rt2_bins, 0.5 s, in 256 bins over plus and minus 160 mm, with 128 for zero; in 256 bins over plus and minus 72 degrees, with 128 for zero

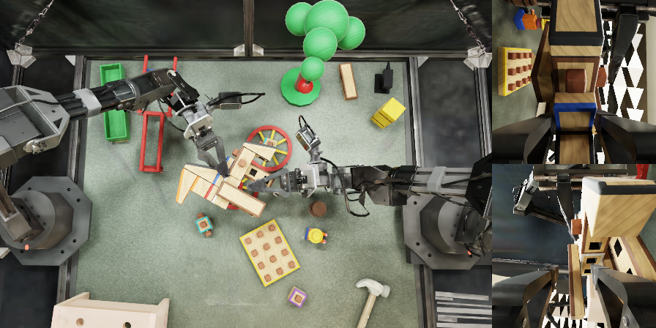R 69 -13 178, -7 99 8, 3 8 -100, 35. L 97 46 162, -81 -57 -9, -2 -13 99, 31. Camera 14 -3 861, 15 1 -99, 1 -100 0

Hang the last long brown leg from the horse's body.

0 162 90 139 123 123 124 36 128 128 128 128 128 128 255
